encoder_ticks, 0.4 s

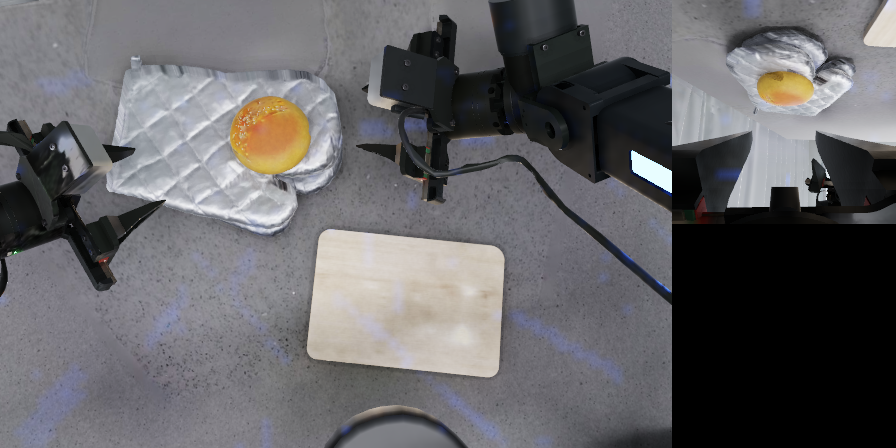R joints 7 116 69 -7 -43 -50, 440 -73 147, 31 73 -61, -94 35 -7, 57. L joints 6 117 76 -30 52 71, 430 163 160, 26 -77 -59, 95 31 2, 57. Camera 240 16 723, 18 -5 -98, -25 -97 0
2131,3371,2835,1971,1561,1477,57,2118,3384,2907,1711,2645,2858,57

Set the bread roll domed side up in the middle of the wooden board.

2168,3579,3119,1750,1522,1339,56,2083,3581,3181,1479,2645,3032,56
